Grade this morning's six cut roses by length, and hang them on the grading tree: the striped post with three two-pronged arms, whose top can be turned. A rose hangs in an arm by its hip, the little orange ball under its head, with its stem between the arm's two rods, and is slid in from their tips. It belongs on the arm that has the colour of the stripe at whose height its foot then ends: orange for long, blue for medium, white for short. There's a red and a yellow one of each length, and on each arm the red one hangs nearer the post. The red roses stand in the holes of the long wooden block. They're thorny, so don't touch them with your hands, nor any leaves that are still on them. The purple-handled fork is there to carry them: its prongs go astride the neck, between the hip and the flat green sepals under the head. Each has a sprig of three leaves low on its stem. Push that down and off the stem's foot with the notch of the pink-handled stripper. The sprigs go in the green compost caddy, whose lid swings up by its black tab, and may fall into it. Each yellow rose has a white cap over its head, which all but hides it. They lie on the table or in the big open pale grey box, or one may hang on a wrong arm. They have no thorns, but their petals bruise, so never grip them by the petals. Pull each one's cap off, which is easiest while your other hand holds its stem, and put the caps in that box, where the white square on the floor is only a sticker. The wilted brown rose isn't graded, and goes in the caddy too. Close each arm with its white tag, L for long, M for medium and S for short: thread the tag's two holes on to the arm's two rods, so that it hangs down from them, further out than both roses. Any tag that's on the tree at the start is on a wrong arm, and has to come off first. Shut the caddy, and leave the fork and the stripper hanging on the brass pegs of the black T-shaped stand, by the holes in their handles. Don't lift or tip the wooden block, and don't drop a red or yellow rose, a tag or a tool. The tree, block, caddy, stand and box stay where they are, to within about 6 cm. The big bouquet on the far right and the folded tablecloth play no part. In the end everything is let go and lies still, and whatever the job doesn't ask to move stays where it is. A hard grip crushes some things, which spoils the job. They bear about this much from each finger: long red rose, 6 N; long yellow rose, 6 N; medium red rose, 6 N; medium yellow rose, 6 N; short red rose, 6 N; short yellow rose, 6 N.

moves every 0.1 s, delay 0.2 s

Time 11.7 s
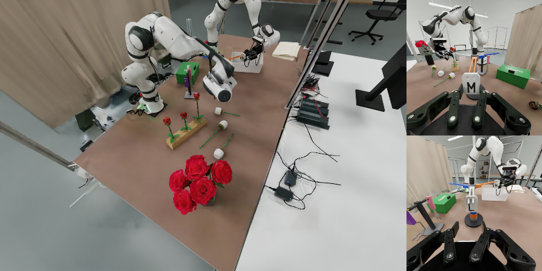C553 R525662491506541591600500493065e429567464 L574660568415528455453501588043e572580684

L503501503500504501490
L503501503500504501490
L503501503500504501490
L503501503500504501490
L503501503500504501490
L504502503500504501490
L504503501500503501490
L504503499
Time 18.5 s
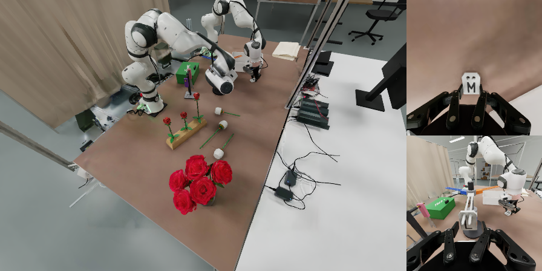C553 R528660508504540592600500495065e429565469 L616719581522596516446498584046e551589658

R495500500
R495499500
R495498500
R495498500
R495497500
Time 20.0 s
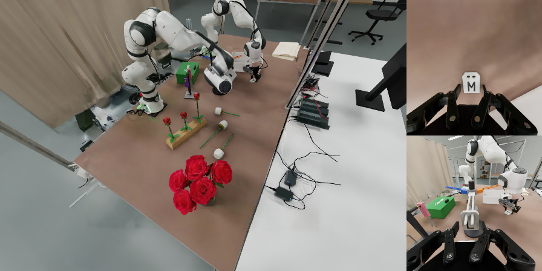C553 R527660508505541591600500494055e427564470 L615719581522596516446498584059e551588658

R500500500500500500460 L499439502500504502512
R500500500500500500460 L497428504500508504512
R500500500500500500460 L485421512500512507511
L472418520500515508500
R500499499 L457424529500515509500
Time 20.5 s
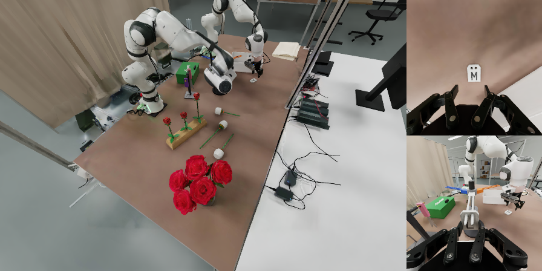C553 R527660508505541591600500494044e427564470 L616703579521596516450497586071e549582662

R500499497 L447431536500515509500
R500499493 L436440540500514508500
R500498489 L430446541499514507500
R499499485 L423452541499513507500
R499499482 L419456540499513506500
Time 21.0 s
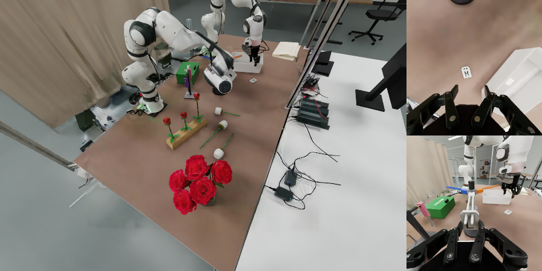C553 R527660507505541591600500494044e427564470 L602678585514598512466493594071e542566677

R498499480 L416461538499513505500
R498499479 L414466536499513504500
R497499477501497500490 L413472533499512503500
R498499475501496500490 L412477530498512502500
R498499478501496500490 L413483526498512502500
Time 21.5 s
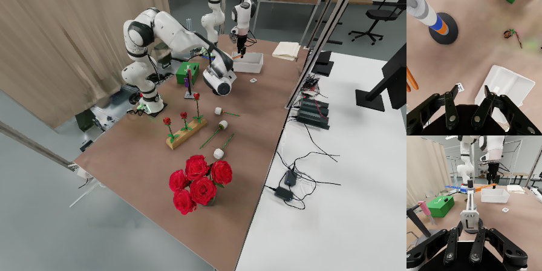C553 R527660501508542590600500491044e427564469 L571663593506599509481492598071e530554694

R500500481501496499490 L414487524498511501500
R501501488502496500490 L415492520498510501500
R501502493502496500490 L416496517498509500500
R501503496502496500490 L417501513498508499500
R501503497502496500490 L417506509497508499500
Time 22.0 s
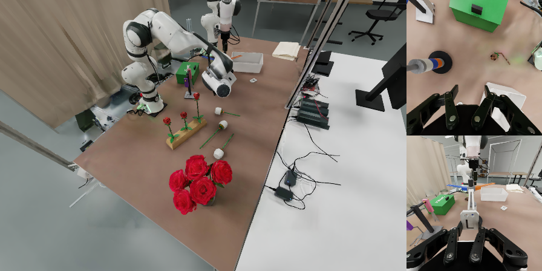C553 R526659495508543590600500491044e426564467 L536659598502600507497493600071e521550706

R501503497502496500490 L418511505496508499500
R501503497502496500490 L420515502495507499500
R501503497502496500490 L423519501495507499500
R501503497502496500490 L424523499496507500500
R502503497502497499490 L431526498497506501500
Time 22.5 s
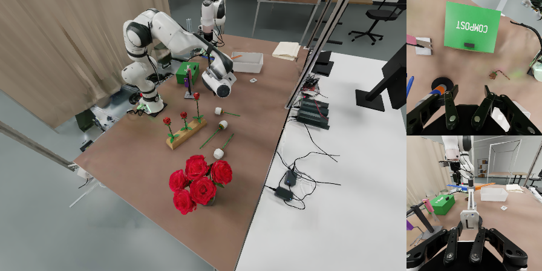C553 R526659495508543590600500491044e426564467 L501662600501600505511495599071e516550708

R503502498 L438528497497505501500
R502502499 L452525497497504501500
L462521497497504500500
L475515497498503499500
R499498501 L484510496497502498500
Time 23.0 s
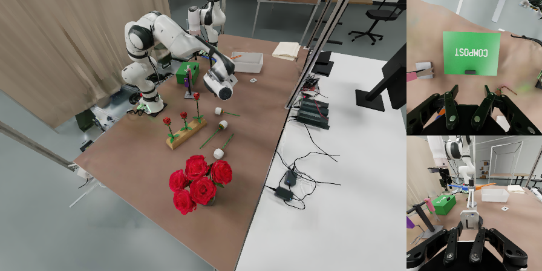C553 R526660494506541591600501493044e428566465 L475670602499600503520498598071e513551703

R498498501 L492505494497500498500
R498499501 L497502493497500497500
L500500493497499497500
L501500493497499497500
L501500493497500497500
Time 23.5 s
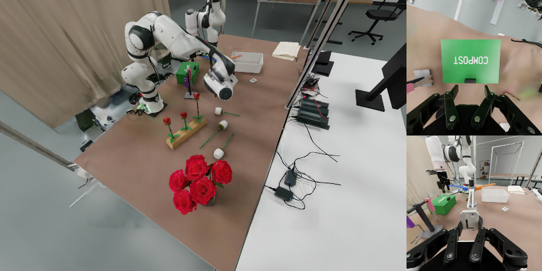C553 R526660494505541591600500494044e428566465 L469673603497600503523498597071e513552700

L501500493497500497500
L501500493497500497500
L501500493497500497500
L501500493497500497500
L501500493497500497500
L501500494497499497500
L501501495
L501501497
L502501497
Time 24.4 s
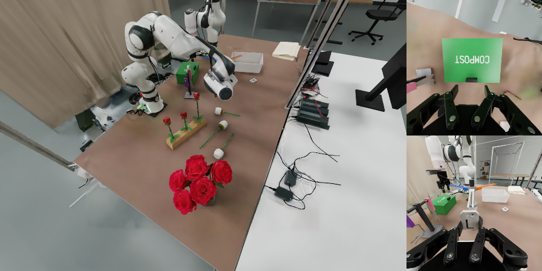C553 R526660494505541591600500494044e428566465 L469673602499600501523500597071e513552700

L502500498
L502500498
L502500498
L502500498
L502500498
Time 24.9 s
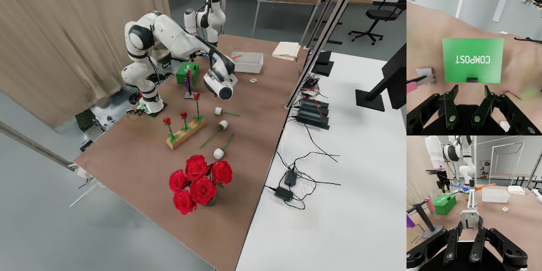C553 R526659494505541591600500494044e428566466 L469673602500600500522500597071e513552700

L502500498
L501501498
hold
hold
hold
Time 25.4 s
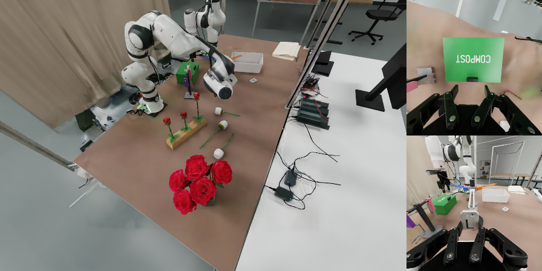C553 R526659494505541591600500494044e428566466 L470673601500600500522500598071e513552700

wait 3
R499501497497500502490 L501505500501501500500
R497503495494500503490 L501511500
R488507488486500507490 L501522500
R481509484479501510490 L501532500500502501500
R466514484470504513490 L501535501
R452516486464506515490 L502534503
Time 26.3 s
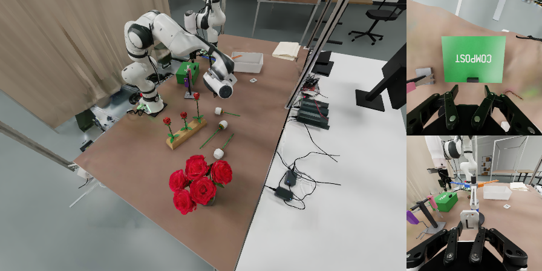C553 R523661491502547588600502496044e426564468 L470676601500600500523500597071e513553697

R438521496459508515490 L503529505
R428524504456510514490 L504525505
R429530512454511512490 L504519505
R432534515453511511490 L504516505
R443539515453511509490 L505510505
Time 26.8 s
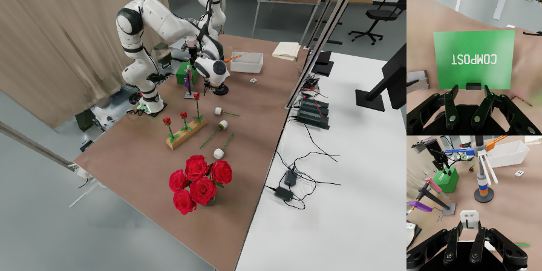C553 R506670487493582557597518485044e413555481 L469688600499600500524500597071e514555689

R453543513454510508490 L506506506
R468546508457509505490 L506503506
R480548505461508504490 L506501505
R494548501467507502490 L506501505
R505550500473507501490 L506501505
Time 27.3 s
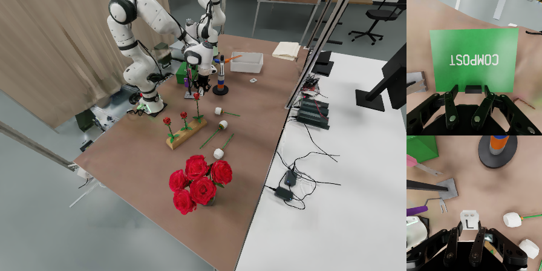C553 R485685491484599498592514464044e399550496 L469690600499600501524500597071e514556687

R514549500481506501490 L506501505
R519547502486506501490 L506501505
R520543504493505501490 L506501505
R517538505497504501490 L505500505
R513532504499503501490 L503498504
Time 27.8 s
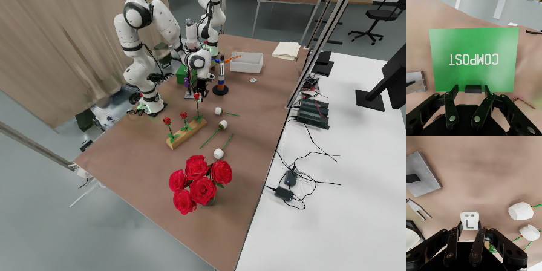C553 R482701488482592464590501457044e413554492 L469691600499600501524500597071e514556687

R511528504 L502496503
R511523505 L501495502
R510520507 L501495502
R510518507 L501495502
R510518507 L501495502
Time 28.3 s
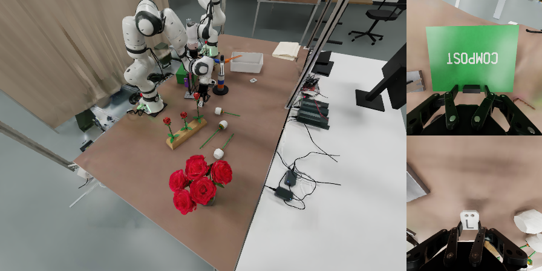C553 R483711488479590462589502455044e425559488 L470692601499600501524499597071e515556687

R510517507 L501495502
R510516507 L501495502
R510513507 L501496502
R510510507 L501498502
R510508507501502498516
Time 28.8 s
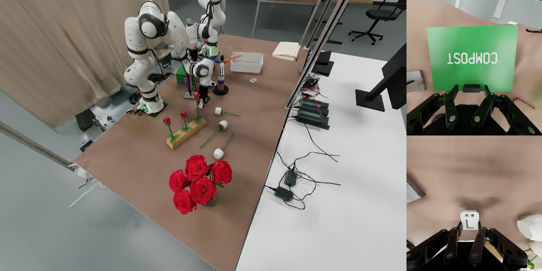C553 R483715488479590462589502455044e428561487 L470691601499600500524500597071e514556688

R509507507501502498516
R507506506501501499516
R506505505501501499510
R505505504
R505505504
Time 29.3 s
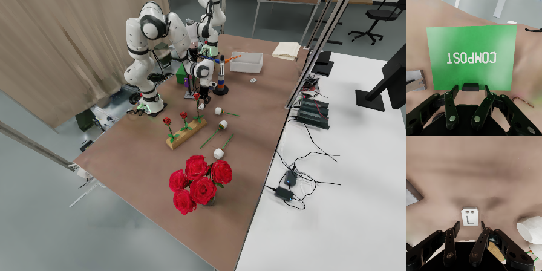C553 R485716489480590463589501455060e430562486 L470690601500600499524501597071e514555689

R505505504
R505505504
R505505504
R504504503
R503503502
R501502501
hold
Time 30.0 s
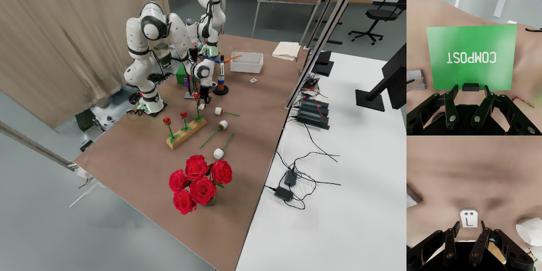C553 R486717489480591463589501454060e430562486 L471690601500600499524501597071e514555689

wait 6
L498501499
L498501499
hold
L498500499
L498500499
L498500499
L498500498
L498500498
L498499498
L499499498
L499499498
L499499498
L498499498
L499499498
L499499498
L499499498
L499499498
L499499498
L499499498
R500493500 L499499498500500500460
R500487500 L499500499501500500460
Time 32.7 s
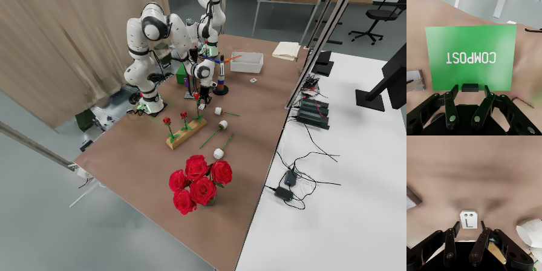C553 R486717490480591464589501454060e431563486 L470691601500600500524500597071e514555689

R500474500 L499500500501501500460
R499462501 L499501500501501500460
R495458501500502500495 L500501501501501500460
R491459500499504500495 L500501501501501500460
R485463501499512497495 L500501501501501500460
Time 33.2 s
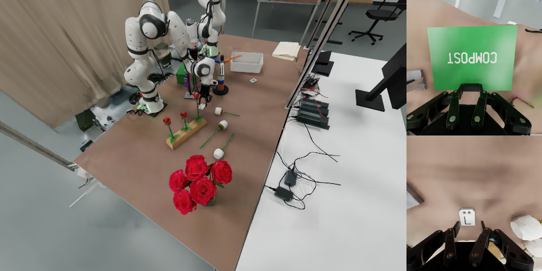C553 R488712490482591464588499453060e427561487 L470690601500600500524500597045e514555689

R481467503500520494500
R476464506500533488500 L498495501500501499490
R473460507499543484500 L497489500
R472456509498552481500 L493475501500501497490
R472454510498557479500 L488462502499500495490
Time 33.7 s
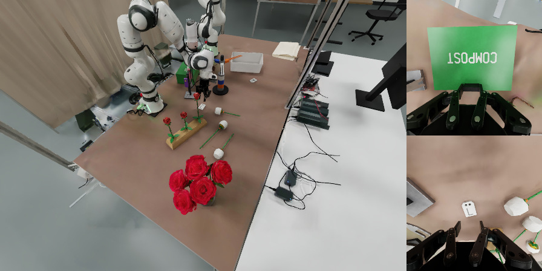C553 R486700492482593467574491433055e414555492 L470690601500600500524500597045e514555689

R471453511498559479500 L482451504498500494490
R471454511499561480500 L476444505496500494490
R471454512500562482500 L470443507495500494490
R471453514501562484500 L466445509494500494490
R471453517502562486500 L462451510494500494490
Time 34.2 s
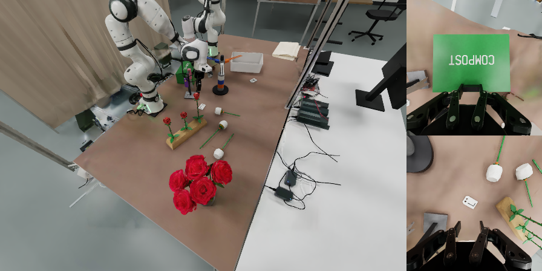C553 R479684496486597478503479402055e391550502 L467680602505600503524496597045e513554692

R472452520504562487500 L460456511495500494490
R472453522505562489500 L458463511495500493490
R472454523507561490500 L458469511495500492490
R472459523507557492500 L457476511496501492490
R472464521508553493500 L457481510496500492490
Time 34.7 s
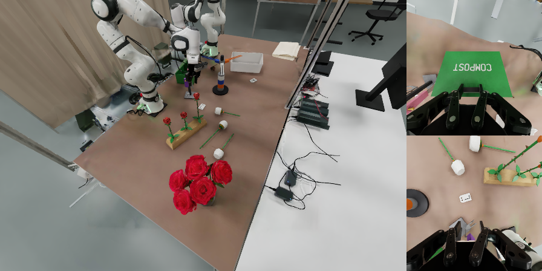C553 R471668502491599491427487433055e366554511 L452663605511599500524498597045e509553698

R474471518508547495500 L457487508497500492490
R476477516508542496500 L456491507497499492490
R479483514507533498500 L453497507497499492490
R481487513507527499500 L451501507497499493490
R485491512506519499500 L453506506497499494490
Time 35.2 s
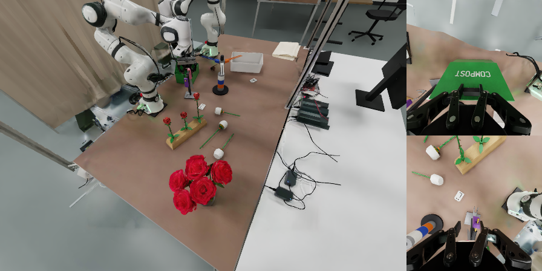C553 R463656508497600501400497491055e347564519 L435657611519598496525499597045e505555694

R489493511505514500500 L457509504498499494490
R492495509504508500500 L468510501498499496490
R495496509504505500500 L476510499498499497490
R496497508504502500500 L486508496498499498490
R497497508504501501500 L494506493498500498490
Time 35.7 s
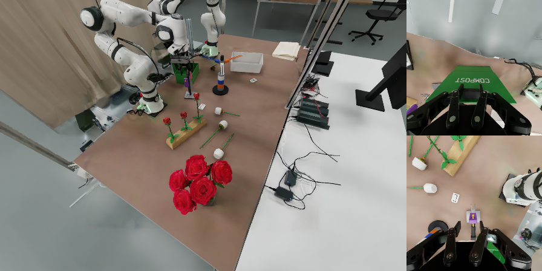C553 R459654510499600504401499513055e341570522 L420657615526597495525498597044e499560685

R497496508504501501500 L498505492497500498490
R497496508504500500500 L500504492497500498490
R497496509504500500500 L501504491497500498490
R497496509504500500500 L501504491497500499490
R497496509504500500500 L501504491497500499490
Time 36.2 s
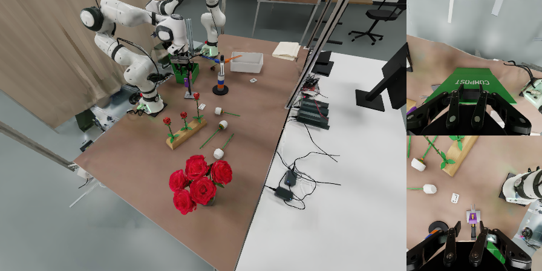C553 R459655510499600504401499515055e341570522 L418658616526596496524497597044e497561683

R497496509503500500500 L501504491497500499490
R497496508503500500500 L501504491497500499490
R497496506 L501504491497500499490
R498497505 L501504491497500499490
R498497505 L501504491497500499490
R498497505 L501504491497500499490
R498497505 L501504491497500499490
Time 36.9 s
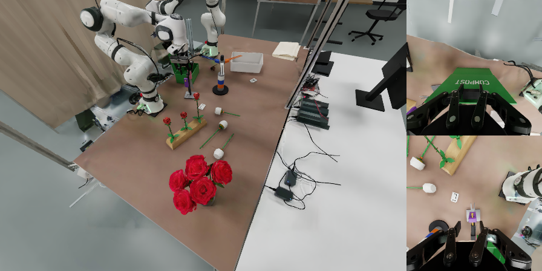C553 R458654511499600506401499515055e340570522 L418658616526596496524497597044e497561683

R498497505 L501504491497500499490
R498497505 L501504492497500499490
R499497504 L501504491497500499490
R500498502 L501504491497500499490
R500498501 L501504491497500499490
L501504491497500499490
L501504491497500499490
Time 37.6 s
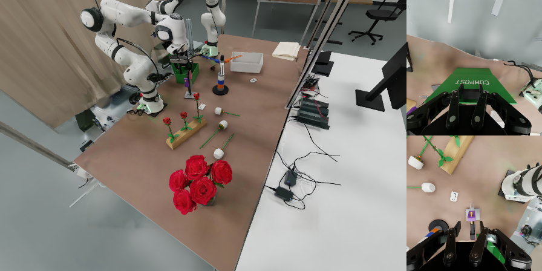C553 R458654512499600507401498516055e340571523 L418658616526596496524497597044e497561683

L501504491497500499490
L501504491497500499490
R501505501 L501504491497500499526
R501510501 L501504491497500499526
R500523501501500499500 L501504491497500499526
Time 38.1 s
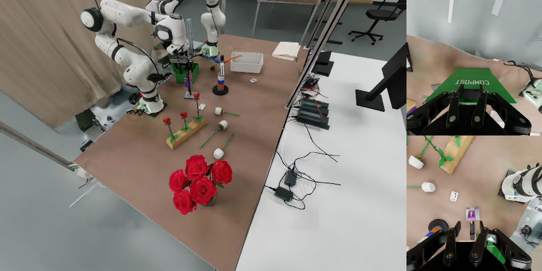C553 R458654512499600507401498515055e339572524 L418658616526596496524497597044e497562683

R500534500501500497500 L500504492497500499518
R501538499500500497500 L499501494498500500506
R501536499499500497500 L497497496
R501531501 L496491498
R502527503 L495485499
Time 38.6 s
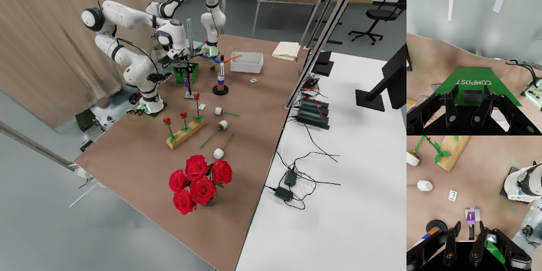C553 R457662512501600508401499516055e340572525 L419660614528596496524498597070e497562681

R502523505 L493475500
R502521506e509490494 L492466502
R502516507e509491495 L492462502
R503512506 L491462503
R503508504 L493470504
